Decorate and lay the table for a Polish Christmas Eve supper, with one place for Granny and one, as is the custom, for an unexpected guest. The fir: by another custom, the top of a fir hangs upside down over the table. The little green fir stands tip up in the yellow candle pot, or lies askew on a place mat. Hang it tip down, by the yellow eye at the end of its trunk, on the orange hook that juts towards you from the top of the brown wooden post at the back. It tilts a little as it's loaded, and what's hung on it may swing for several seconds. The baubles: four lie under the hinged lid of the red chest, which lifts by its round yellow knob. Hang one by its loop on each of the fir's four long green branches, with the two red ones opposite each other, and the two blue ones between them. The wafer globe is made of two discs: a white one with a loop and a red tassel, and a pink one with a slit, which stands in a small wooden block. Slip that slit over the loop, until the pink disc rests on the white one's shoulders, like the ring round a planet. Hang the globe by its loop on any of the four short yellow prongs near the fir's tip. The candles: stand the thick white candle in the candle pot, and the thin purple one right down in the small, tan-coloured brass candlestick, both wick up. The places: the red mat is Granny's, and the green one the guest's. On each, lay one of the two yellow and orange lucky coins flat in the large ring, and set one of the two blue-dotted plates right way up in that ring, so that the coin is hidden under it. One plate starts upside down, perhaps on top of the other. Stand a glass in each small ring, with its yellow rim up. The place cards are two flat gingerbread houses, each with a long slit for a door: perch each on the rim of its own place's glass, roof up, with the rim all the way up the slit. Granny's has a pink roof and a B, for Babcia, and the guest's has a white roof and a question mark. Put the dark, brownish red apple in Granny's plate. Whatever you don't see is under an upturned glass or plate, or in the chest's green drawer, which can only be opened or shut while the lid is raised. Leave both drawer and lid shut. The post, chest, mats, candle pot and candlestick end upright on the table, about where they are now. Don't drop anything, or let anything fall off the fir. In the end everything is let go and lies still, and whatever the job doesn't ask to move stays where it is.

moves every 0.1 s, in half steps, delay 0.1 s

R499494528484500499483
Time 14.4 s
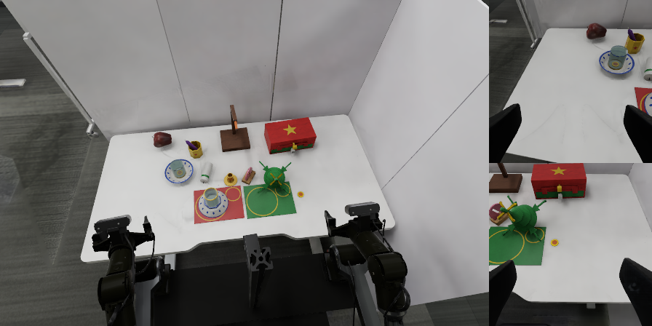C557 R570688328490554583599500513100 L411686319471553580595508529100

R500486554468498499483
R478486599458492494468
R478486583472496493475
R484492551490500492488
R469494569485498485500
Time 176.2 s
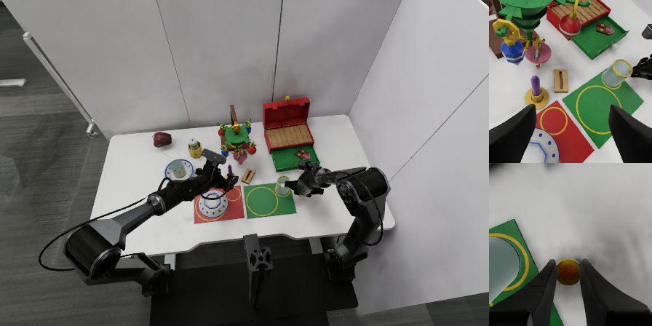C557 R553739369505596528597503474024 L477696366545568558587482453070

R418470406498482502490 L343472483501464512500
R383488433496480500490 L341480471499460516500
R363494466494480498490 L340486463499458518500
R356500508496492498490 L346492453497454518500
R352508531498500498490 L350496447497452518500
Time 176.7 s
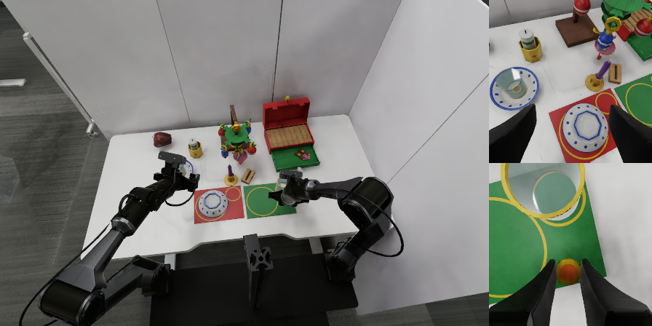C557 R529736359501596527599502489024 L444691361519570569598493480070

R388526535500508498490 L384500455497460514500
R423542531502512498490 L416502462497470512500
R463540516502510498490 L457502480498484506500
R484532509 L480500491498492502500
R490514504 L494502498
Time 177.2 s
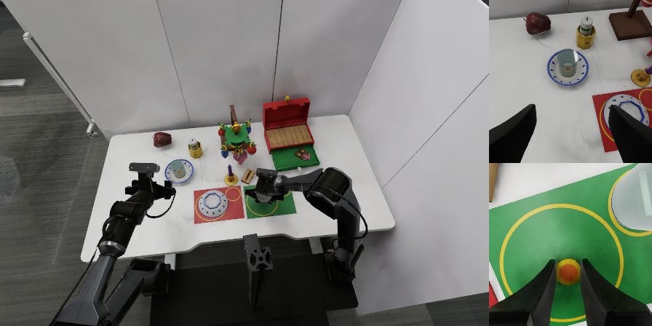C557 R516744364505596526598500482024 L427690354500571570600500500070

R488502503
R488496501
R490496502
R490496502
R490496502
R490496502
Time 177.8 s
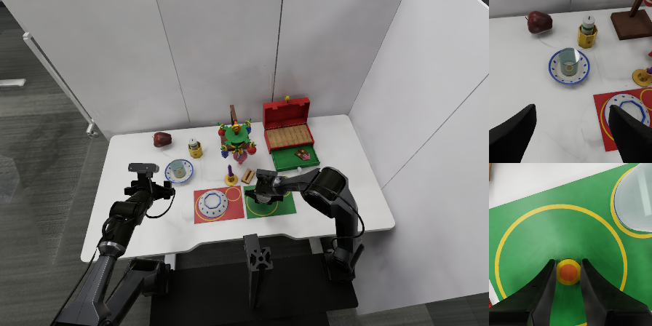C557 R515745364505596527598500482024 L427690354500571570600500500070

R492496502
R496498500
hold
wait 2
R502500500498500500519
R500500500498500500519
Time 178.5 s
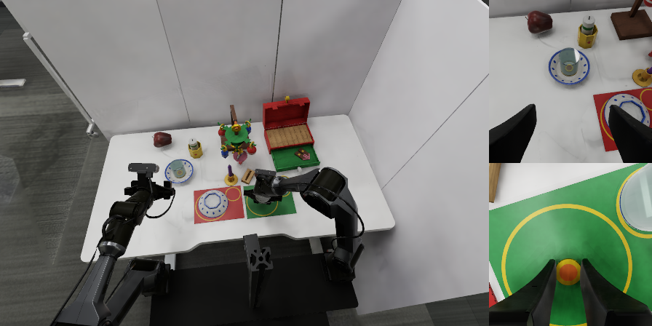C557 R514745364504596527599501483034 L427690354500572570600500500070

R500500500500500500515
hold
hold
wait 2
R502480494 L522516511490500496500
R503460488 L543534524478500489500
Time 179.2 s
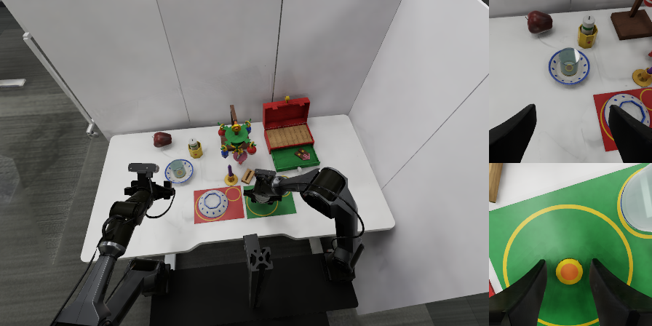C557 R514744364504596527599501483042 L429692354501573568600498501070

R507430488500498502500 L580564536463498484509
R515408489500494502500 L606586541451494484509
R548390506508486508500 L621602531448490492510
R577378523513480515500 L623610522452488498506
R607378527521474513500 L618616503458486506505
